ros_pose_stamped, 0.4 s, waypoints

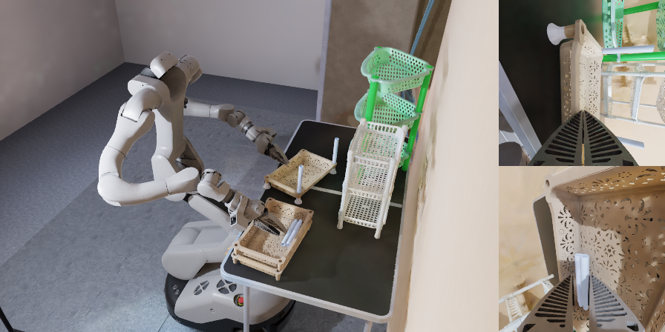R 558 -233 89, 73 24 -64, -67 7 -74, 27. L 438 269 58, 87 -34 -37, 35 -12 93, 0. Camera 886 -1462 1253, -28 77 -56, 94 34 0
right_pose: {position: {x: 0.5577, y: -0.2328, z: 0.0894}, orientation: {x: -0.651, y: 0.630, z: -0.199, w: 0.374}}
right_gripper: {position: 0.0267}
left_pose: {position: {x: 0.4383, y: 0.2691, z: 0.0580}, orientation: {x: 0.679, y: 0.471, z: 0.312, w: 0.469}}
left_gripper: {position: 0.0000}

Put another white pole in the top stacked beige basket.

right_pose: {position: {x: 0.5368, y: -0.2365, z: 0.0981}, orientation: {x: -0.652, y: 0.632, z: -0.194, w: 0.370}}
right_gripper: {position: 0.0314}
left_pose: {position: {x: 0.4361, y: 0.2720, z: 0.0502}, orientation: {x: 0.682, y: 0.476, z: 0.309, w: 0.461}}
